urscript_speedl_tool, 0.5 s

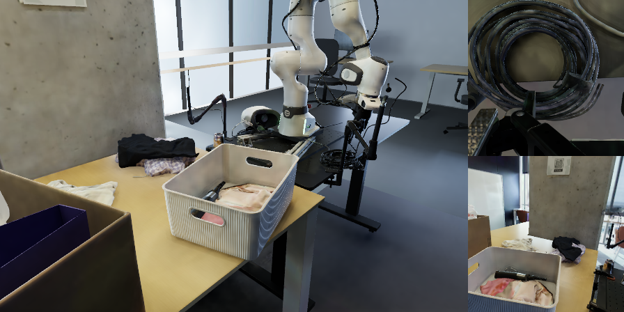R 513 476 1266, -11 99 12, 72 -1 69, 79. Camera 565, 0 40 92, 100 0 0

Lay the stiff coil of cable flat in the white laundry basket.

speedl(in_tool([0.027, 0.029, 0.075, 0.01, 0.14, 0.00]), a=5)
rq_move(28)
